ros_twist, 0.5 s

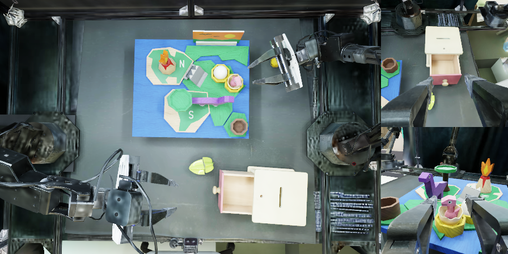R 186 -170 165, -34 93 17, 94 33 6, 35. L -105 35 336, -12 -87 -48, -99 7 12, 37. Camera 6 -14 861, 5 2 -100, 0 -100 -2

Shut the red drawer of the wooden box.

right_twist: {linear: {x: 0.002, y: -0.007, z: 0.003}, angular: {x: 0.00, y: 0.00, z: 0.00}}
right_gripper: {position: 0.035}
left_twist: {linear: {x: -0.005, y: -0.010, z: -0.021}, angular: {x: 0.04, y: -0.02, z: 0.00}}
left_gripper: {position: 0.038}
